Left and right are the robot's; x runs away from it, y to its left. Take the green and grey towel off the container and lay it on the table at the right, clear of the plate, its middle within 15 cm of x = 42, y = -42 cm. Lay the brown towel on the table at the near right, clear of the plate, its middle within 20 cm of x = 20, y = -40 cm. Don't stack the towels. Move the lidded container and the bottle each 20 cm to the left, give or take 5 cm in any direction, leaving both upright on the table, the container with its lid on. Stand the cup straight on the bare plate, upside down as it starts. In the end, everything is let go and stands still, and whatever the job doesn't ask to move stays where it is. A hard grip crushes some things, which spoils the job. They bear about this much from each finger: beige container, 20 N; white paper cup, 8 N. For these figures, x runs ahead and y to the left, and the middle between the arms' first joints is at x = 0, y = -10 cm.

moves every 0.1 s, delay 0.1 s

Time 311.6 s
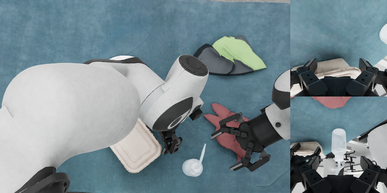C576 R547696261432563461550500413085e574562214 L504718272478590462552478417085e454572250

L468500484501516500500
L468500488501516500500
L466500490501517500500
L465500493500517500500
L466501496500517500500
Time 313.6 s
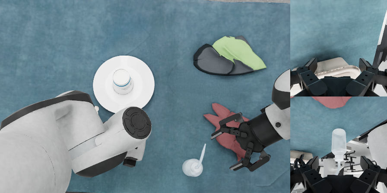C576 R547696261432563461550500413085e574562214 L459718265458590488481478404085e441561228

L495500501
hold
hold
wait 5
R492507496 L506487499
R485515492 L511474497
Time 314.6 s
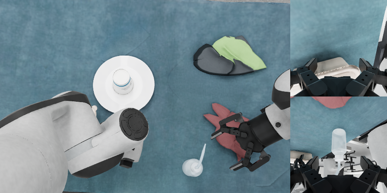C576 R547696261432562461550500413085e573562214 L458717265458590489478478405085e439561225

R482520489 L508463499501499499500
R484519491 L501463503501498498500
R486514494 L496468505500498497500
R487514493 L489473509500498496500
R486514492 L484476513501498495500
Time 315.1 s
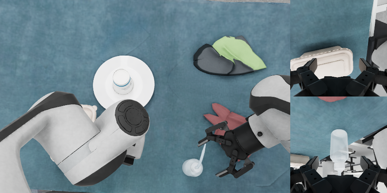C576 R539704257432562461550500413085e569561222 L459700267461592491480482404085e431560204

R486514492 L477478517501497494500
R492509496 L486488510500498496500
R493508496 L486490511500499498500
R490509496e487501511 L482489515501499498500
R486513492 L474483523501498496500
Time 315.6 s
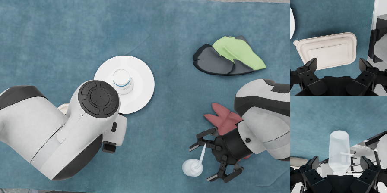C576 R534709254432562461550500413085e562562229 L451692274468594491482485403085e425562194

R492510494e485502511 L483489513
R498503500501501499460 L486492512501498496500
R501498503501502500460 L483491516502496494500
R500498499500500500460 L473486523503495491500
R499500498500499499460 L482491513502497495500
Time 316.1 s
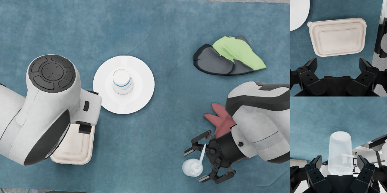C576 R531712252432563462549500413068e557562233 L440686283478597493487490401085e423564190

R500500500500500499460 L486493512502498496500
R500499500500500500460 L482492516502497495500
R500499499500500500460 L472487524502496493500
R500500500500500500460 L482493514501498496500
R500500500500500500460 L487494513501499496500
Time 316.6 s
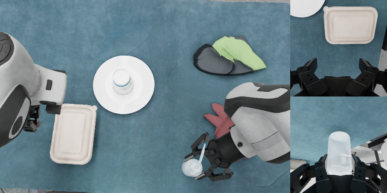C576 R531712252433563462549500413047e557562233 L430680292488599496492495400085e422564189

L482493517502497495500
L473489523502496494500
L483494515500498496500
R500497500 L491496511500499497500
R500496500 L489495511501499497500
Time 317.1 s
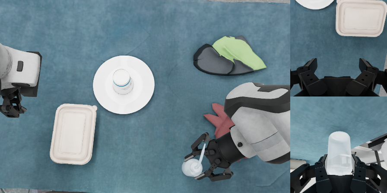C576 R531712252433563461549500413047e558562233 L421676300495600499496498400085e422563193

R500495501 L485493513501498496500
R500496500 L488496510500498497500
R500497499e511499491 L494498507
R500495500e518499485 L497499503
R500493500
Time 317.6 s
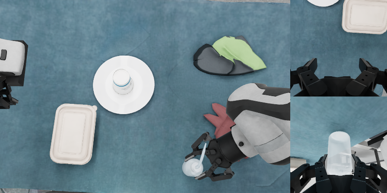C576 R531710252433563461550500413047e562562228 L416674305499600500499500400085e421562195

R500492500
R500493500
R500494499
R500494500
R500496500
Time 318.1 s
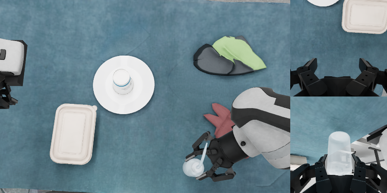C576 R531706252433563461550500413047e570561220 L416674305499600500499500400085e421562196

hold
hold
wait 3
R488500505
R477500509
R467501511
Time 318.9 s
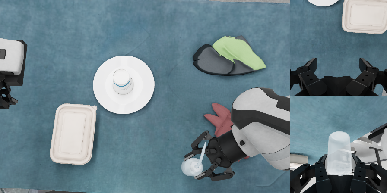C576 R528705253432563462549500413047e570562219 L416674305499600500499500400085e421562196

R466502511
R470501510
R470501508
R468500507
R468500505
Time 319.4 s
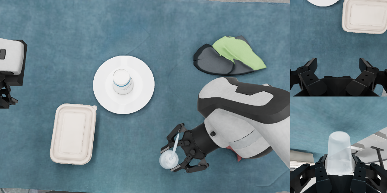C576 R511706258433563461550500413047e562561226 L416674305499600500499500400085e421562196

R467501501
R467501498
R468501497
R469501494
R470500491
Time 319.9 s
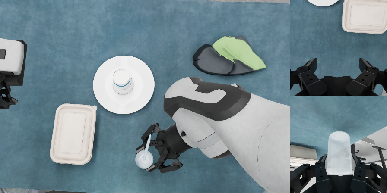C576 R494706257433563461550500413047e553561229 L416674305499600500499500400085e421562196

R473501489
R484501494
R489503497
R489504497
R486506495
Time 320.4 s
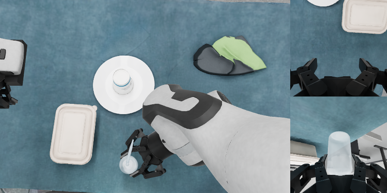C576 R484706254433563462549500413047e547561229 L416674305499600500499500400085e421562196

R490505497
R495505500
R499506501
R500508500
R499507501
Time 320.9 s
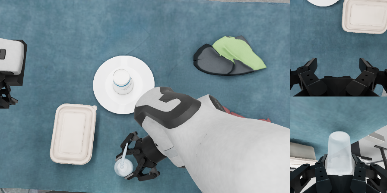C576 R481710252433563461549499413047e540562230 L416674305499600500499500400085e421562196

R498506500
R498505501
R499503500
hold
R499500500501500500539
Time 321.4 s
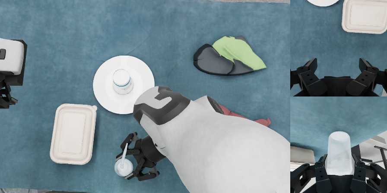C576 R481712252433563461550499413047e535564232 L416674305499600500499500400085e421562196

R499499500501500500539
R500499501500501500539
R500499500500501501531
R501500500500500501523
R500500500500500500515
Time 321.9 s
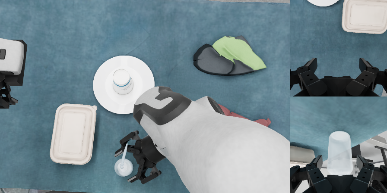C576 R481712252433563462549500413074e535564231 L416674305499600500499500400085e421562196

R500500501500500500507
hold
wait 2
R510491506
R519483511
R530469519
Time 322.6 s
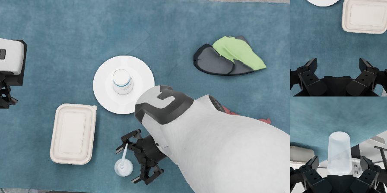C576 R483711254433563462550500413085e539563230 L416674305499600500499500400085e421562196

R535465520
R532463525
R527463529
R515468530
R507472531
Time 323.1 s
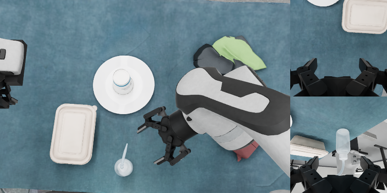C576 R498693267432563463549501413085e569561221 L416674305499600500499500400085e421562196

R501486516
R500497504
R500503496
hold
R499499502
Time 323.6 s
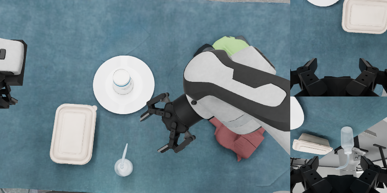C576 R500688273433563461549500413085e570561219 L416674305499600500499500400085e421562196

hold
hold
hold
hold
hold
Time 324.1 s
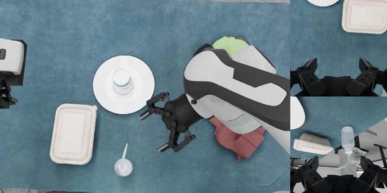C576 R499687273432563462549500413085e570561219 L416674305499600500499500400085e421562196

hold
hold
hold
hold
hold
